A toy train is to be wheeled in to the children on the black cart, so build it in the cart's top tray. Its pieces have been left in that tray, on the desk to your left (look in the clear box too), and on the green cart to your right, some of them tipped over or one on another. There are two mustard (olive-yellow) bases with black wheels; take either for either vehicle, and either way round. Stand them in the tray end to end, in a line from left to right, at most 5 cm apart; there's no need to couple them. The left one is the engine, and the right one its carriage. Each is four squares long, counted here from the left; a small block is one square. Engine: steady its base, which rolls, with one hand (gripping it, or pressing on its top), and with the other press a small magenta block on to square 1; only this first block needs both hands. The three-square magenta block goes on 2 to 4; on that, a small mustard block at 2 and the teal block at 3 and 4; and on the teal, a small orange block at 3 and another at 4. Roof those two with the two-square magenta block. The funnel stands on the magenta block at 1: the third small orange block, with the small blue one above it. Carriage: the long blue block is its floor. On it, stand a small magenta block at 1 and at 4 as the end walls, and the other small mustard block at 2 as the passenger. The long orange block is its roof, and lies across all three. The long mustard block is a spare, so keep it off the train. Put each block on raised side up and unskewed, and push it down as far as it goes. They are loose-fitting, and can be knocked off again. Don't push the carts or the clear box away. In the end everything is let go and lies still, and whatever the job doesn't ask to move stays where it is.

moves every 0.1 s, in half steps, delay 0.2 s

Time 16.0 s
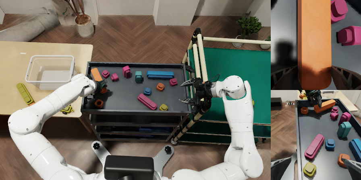C563 R563727360423561518520496598075e610702271 L455771387526588538582459539046e399682302

L498514502
L498516500e498524498
L498512500e496526496
L494512496
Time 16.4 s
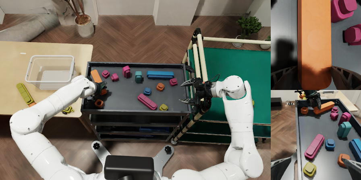C563 R563727360423561518520496598075e610702271 L455774387526588538582459539046e399684303

L492508496
L496500500
L496500500
L494500500
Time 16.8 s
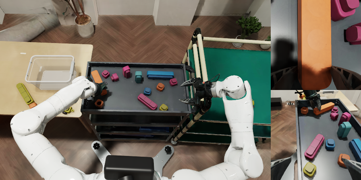C563 R563727360423561518520496598075e610702271 L455776387526589538582459539046e398687302

L496500500
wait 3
L498500500500500500519
L498500500500500500519
L500500500500500500516
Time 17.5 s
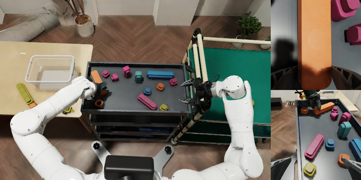C563 R563727360423561518520496598075e610702271 L455776387526589538582459539047e398687302

hold
hold
hold
hold
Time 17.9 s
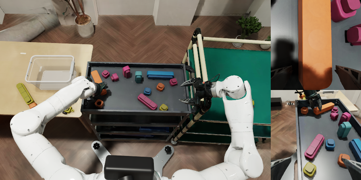C563 R563727360423561518520496598075e610702271 L455776387526589538582459539064e398686301

L486466493
L471430486502504502500
L472434496510514507500
L478462501517526513500
L488480497517530515500e481504479
L488482497517530515500e483506479
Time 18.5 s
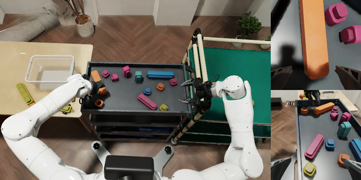C563 R563727360423561518520496598075e610702271 L451766385525588540587462530064e394683297

L488488493515530515500
L486490493515530515500
L488484497517530513500
L486486495517530513500
